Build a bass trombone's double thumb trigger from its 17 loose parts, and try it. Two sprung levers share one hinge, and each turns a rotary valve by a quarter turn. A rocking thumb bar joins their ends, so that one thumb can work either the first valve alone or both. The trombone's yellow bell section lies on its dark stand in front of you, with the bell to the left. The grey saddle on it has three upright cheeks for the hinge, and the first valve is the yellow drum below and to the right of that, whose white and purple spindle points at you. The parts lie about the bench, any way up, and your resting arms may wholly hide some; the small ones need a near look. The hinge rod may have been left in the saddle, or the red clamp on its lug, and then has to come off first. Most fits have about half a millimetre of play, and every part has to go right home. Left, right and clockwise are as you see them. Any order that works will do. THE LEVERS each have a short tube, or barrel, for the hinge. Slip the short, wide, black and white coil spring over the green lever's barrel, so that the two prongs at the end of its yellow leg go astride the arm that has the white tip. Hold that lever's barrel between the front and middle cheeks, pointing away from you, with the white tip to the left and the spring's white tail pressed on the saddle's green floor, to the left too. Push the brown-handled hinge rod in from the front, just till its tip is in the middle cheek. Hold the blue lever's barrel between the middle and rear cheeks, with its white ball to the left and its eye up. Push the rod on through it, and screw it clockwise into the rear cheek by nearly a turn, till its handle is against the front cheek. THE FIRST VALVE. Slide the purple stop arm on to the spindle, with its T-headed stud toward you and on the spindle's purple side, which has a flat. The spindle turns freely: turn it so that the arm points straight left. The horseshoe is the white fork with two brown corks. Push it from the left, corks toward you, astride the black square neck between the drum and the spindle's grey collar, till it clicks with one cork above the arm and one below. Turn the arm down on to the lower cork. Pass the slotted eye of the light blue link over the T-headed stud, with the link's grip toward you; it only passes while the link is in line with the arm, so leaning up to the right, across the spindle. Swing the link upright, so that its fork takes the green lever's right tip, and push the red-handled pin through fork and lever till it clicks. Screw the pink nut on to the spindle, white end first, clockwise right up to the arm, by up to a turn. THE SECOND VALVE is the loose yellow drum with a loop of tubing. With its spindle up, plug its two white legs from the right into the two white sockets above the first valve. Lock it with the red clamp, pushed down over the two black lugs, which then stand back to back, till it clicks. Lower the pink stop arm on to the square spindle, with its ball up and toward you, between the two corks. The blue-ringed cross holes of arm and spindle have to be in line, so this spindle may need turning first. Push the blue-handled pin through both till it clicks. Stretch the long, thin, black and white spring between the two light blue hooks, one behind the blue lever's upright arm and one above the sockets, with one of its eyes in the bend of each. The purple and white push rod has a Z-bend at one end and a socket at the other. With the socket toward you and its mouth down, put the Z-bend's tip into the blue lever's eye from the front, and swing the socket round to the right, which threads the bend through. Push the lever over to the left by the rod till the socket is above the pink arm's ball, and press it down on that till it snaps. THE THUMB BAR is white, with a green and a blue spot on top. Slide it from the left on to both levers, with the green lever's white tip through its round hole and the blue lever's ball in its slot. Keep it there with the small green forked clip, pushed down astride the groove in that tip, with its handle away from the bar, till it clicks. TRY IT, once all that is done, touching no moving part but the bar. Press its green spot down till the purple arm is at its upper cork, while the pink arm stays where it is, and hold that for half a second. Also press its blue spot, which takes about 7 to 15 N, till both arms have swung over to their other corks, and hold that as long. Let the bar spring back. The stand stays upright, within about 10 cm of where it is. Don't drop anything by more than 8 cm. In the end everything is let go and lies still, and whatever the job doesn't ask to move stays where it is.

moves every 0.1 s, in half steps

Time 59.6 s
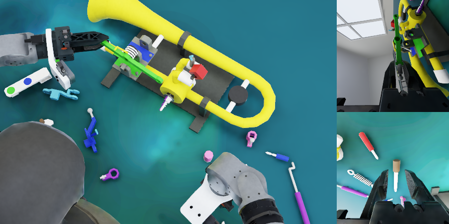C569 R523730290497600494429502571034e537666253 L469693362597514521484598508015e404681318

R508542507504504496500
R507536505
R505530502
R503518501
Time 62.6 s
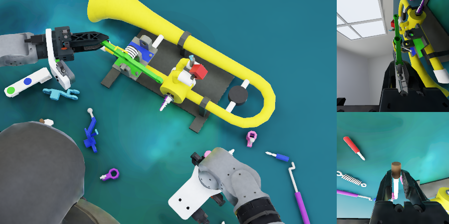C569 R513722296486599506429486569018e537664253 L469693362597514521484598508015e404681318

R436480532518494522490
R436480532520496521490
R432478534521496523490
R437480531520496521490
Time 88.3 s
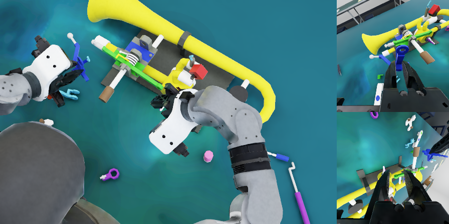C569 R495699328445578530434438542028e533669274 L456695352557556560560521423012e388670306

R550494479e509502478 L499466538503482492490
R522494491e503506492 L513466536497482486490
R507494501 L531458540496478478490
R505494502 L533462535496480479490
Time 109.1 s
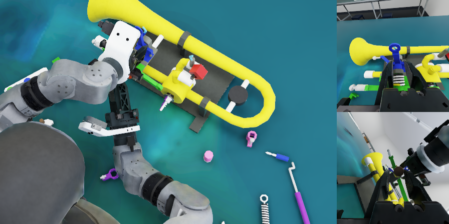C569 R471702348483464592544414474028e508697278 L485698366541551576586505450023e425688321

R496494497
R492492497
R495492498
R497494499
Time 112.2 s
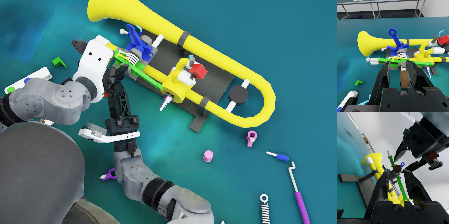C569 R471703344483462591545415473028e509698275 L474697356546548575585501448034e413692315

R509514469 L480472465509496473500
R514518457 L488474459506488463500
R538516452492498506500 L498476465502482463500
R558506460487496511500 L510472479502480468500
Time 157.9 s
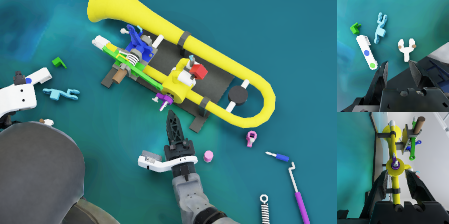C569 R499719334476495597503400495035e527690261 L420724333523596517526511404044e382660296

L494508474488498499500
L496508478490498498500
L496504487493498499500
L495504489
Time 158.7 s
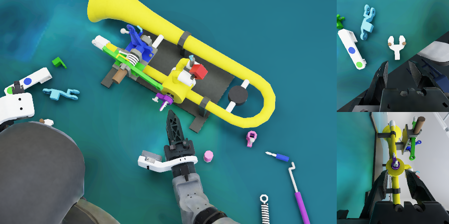C569 R499719334476495597503400495035e527690261 L420725327525597508528501404044e381661293

L496504496
L496504496
L495502498
L496502500
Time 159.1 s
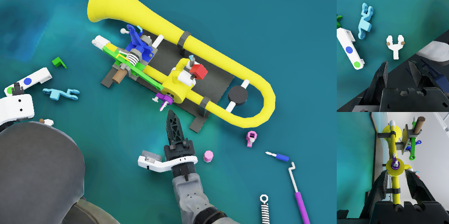C569 R499719334476495597502400495035e527690261 L419726326525597507528500404044e381661293

L496502502
L496500502
L496500502
hold
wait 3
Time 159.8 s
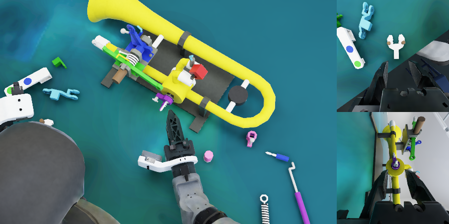C569 R499719334476495597502400495035e527690261 L419726326524597507528500404044e381661293

L504518503500498500486
L508536507499498498486
L511546504496498497492
L507548496493498499500
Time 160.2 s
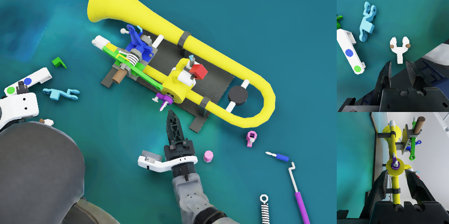C569 R499719334476495597502400495035e527690261 L421730329526596509529502404031e382663296

L504544491494498501500
L503540487494498501500
L498526487
L495512494
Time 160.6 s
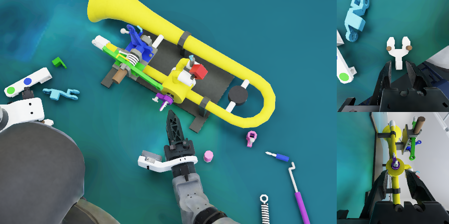C569 R499719334476495597502400495035e527690261 L422736328526596507530499405031e383667298

L496504497499500503470
L500500500500500500470
L500500500500502500485
L500500500500502500488
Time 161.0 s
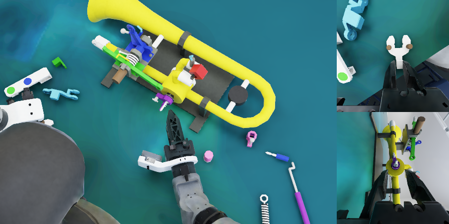C569 R499719334476495597502400495035e527690261 L422736328526596507530499405013e383666298

L500500500500500500488
L500500500500500500488
L500478500
L500454500
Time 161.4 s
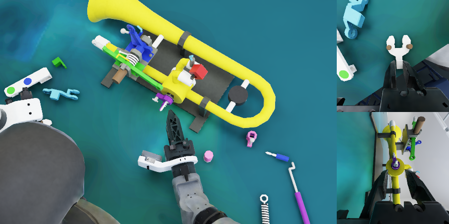C569 R499719334476495597502400495035e527690261 L420735327524597506530499405013e383665298

L507436501
L515430508
L515448513504502496490
L512470514507500496490
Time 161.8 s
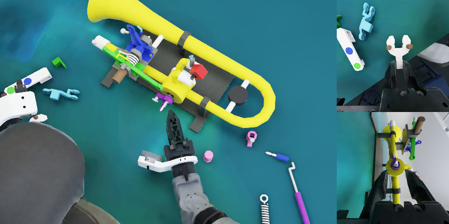C569 R499719334476495597502400495035e527690261 L421726327524597507530499404013e383659296

L508488507
L504496503
hold
hold
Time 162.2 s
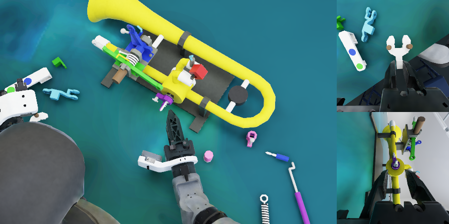C569 R499719334476495597502400495035e527690261 L421725328525597507530500404013e383659296

hold
hold
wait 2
R510490488491500513500 L498498496513506498490
R520482477484500526500 L497496495528512497490
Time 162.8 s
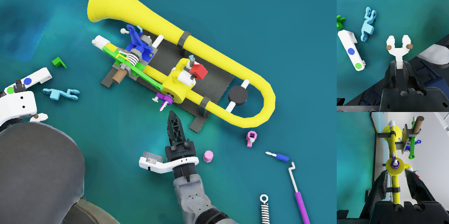C569 R500718333476497597505400498035e529688259 L421726326526596509530501405013e382660293

R523476470479500535500 L499492498544518498490
R520474472479500539500 L506484508550522497490
R520474472478498540500 L512484510550522497490
R521474471478498540500 L516486510548522498490
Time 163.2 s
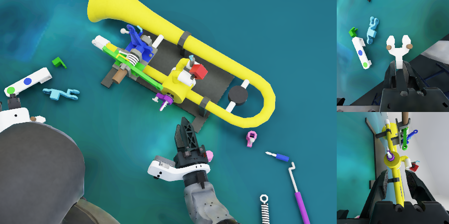C569 R505714327476505597525404511035e533680253 L421724326530590531522525406013e379663282

R521474470478500540500 L524488508547522496490
R521474470478500540500 L530490501545522495490
R521474471478500540500 L536492500543522496490
R521474471479500539500 L539492498543522496490
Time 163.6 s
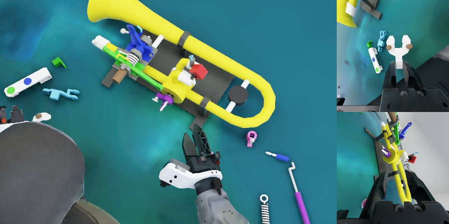C569 R509711322475512596543412522036e536672249 L424723328534580549514548413013e379664276

R513482482487500527500 L545494500540520495490
R505490493495502516500 L551494499539520494490e502512517
R500496500499502507500 L555494499539520494490e503522523
R504498500 L554498495538520496490
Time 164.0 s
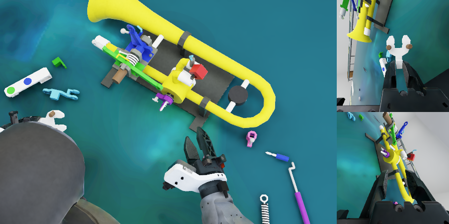C569 R511709320473514595552419527036e536669247 L432721330544561566506571430013e379668279

R504498500 L555500497538518496490
R504498500 L558502495537518497490
R504498500 L564502497537518497490
L568502497536518500490
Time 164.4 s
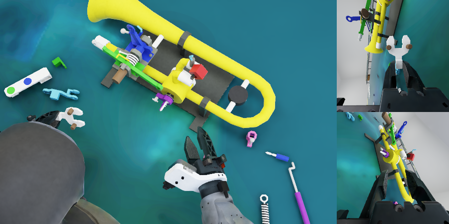C569 R511708320473514595553420527036e536669247 L443720333552541575502587450013e382679282

L574502501538518499490
L579502501538520499490
L582502504536520500490
L583500505534520501490
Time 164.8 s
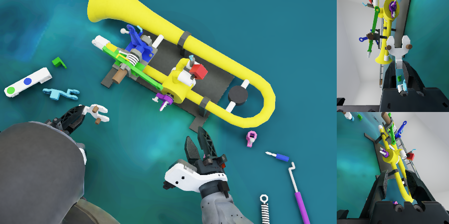C569 R511708320474514595553420527036e536669247 L457719337559522577500596472013e389691285

L565500501527514500490
L564500502525514501490e541540511
L569496504526514498490
L564492504524516499490
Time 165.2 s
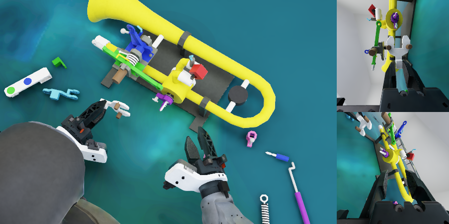C569 R511708320474514595553420527036e536669247 L468719340564510576499599488013e397699288

L556496501520514499490
L549494500517512498490
L547494501514510497490
L537494497511508499490
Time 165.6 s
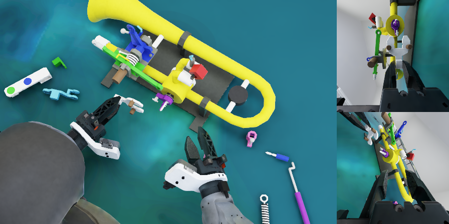C569 R511708320474514595553420527036e536669247 L474719342567504574499600496013e403702291

L532492497506508499490
L528490497505506497490
L526490498503506496490
L523492497501506497490
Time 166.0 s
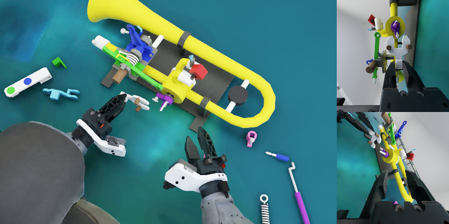C569 R511708320474514595553420527036e536669247 L477719344567502574499600499013e406703293

L523492497501506497490
L523492497501506497490
L523492497501506497490
L521492496501506497490
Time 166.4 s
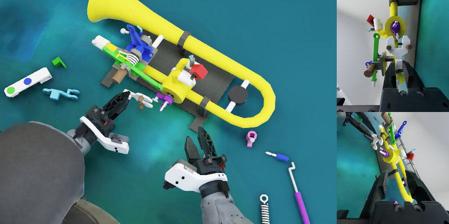C569 R511708320474514595553420527036e536669247 L479719345568502574498600499013e407704294

L517492494501504497490
L513490491503504496490
L513488491503504496490
L513488491503506496490
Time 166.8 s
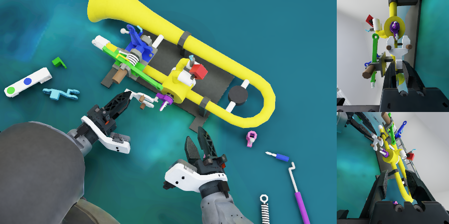C569 R511708320474514595553420527036e536669247 L480720345568502574498600498013e408704294

L513488491503506496490
L512490492503504496490
L508492494
L504494496
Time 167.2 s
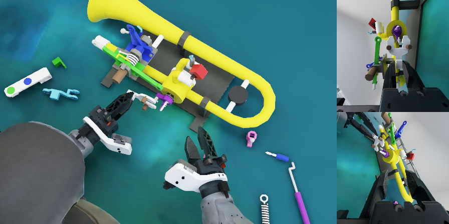C569 R511708320474514595553420527036e536669247 L481719344569501572500600499013e408704294

hold
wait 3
L497502499501502502490
L496502497503504501490
L502502504
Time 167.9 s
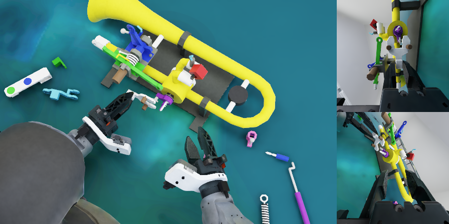C569 R511708320474514595553420527036e536669247 L481718344570500571500600501013e408704295

L506502508
L503506510
L505504511
L506502513
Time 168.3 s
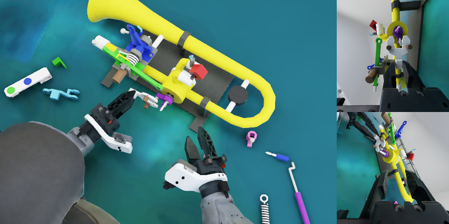C569 R511708320474514595553420527036e536669247 L482718345571499571499600502013e408704296

L504502512
L504504512
L505504515
L504504513
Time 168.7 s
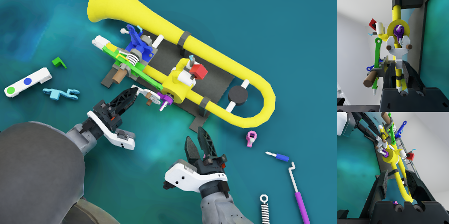C569 R511708320474514595553420527036e536669247 L484718347571499571500600502013e410704297

L504506513
L504504513496496500490
L504502512
L503502514
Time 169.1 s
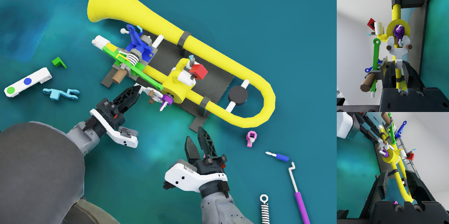C569 R511708320474514595553420527036e536669247 L485718348571500571500600501014e411704298

L504502518
L503504514
L503504514
L505502515
